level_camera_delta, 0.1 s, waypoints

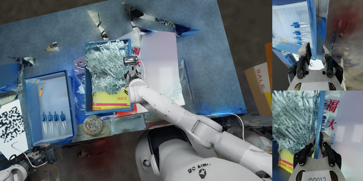R -105 837 214, -27 73 63, 96 23 14, 7. L -542 798 -209, 9 93 36, 19 34 -92, 36. Camera 896, -9 99 12, 100 9 0

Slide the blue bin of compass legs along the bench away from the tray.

R519494511503502499493 L495454487503499499499
